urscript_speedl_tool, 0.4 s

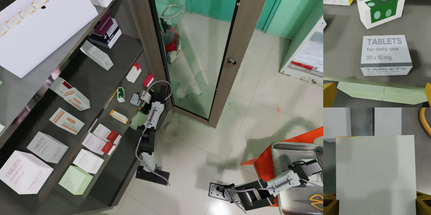R 568 1159 53, 44 90 -3, -5 -1 -100, 58. L -261 1115 506, -80 51 32, 38 1 93, 93. Camera 1273, -12 92 38, 99 13 0

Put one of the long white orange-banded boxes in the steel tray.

speedl(in_tool([0.000, 0.000, 0.000, 0.00, 0.00, 0.00]), a=5) # right
rq_move(211) # right
speedl(in_tool([0.001, 0.001, -0.001, -0.01, 0.00, -0.02]), a=5) # left
rq_move(1) # left
